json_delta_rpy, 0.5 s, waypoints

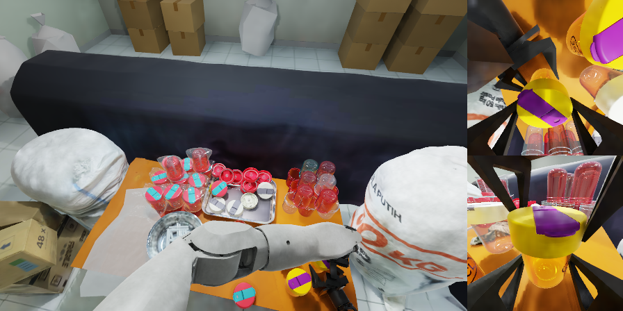R 384 -278 43, 95 31 -9, 31 -95 1, 71. L 391 -275 105, 2 1 -100, 24 97 2, 82. Base. Camera 158 60 965, 66 1 -75, 0 -100 0

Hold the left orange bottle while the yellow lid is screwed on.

{"right": {"position": {"x": 0.5, "y": -1.8, "z": 0.0}, "rotation": {"roll": 0.1, "pitch": 0.1, "yaw": -0.2}, "grip": 0.34}, "left": {"position": {"x": -1.1, "y": -1.4, "z": -2.8}, "rotation": {"roll": 0.2, "pitch": 0.7, "yaw": -19.9}, "grip": 0.46}}
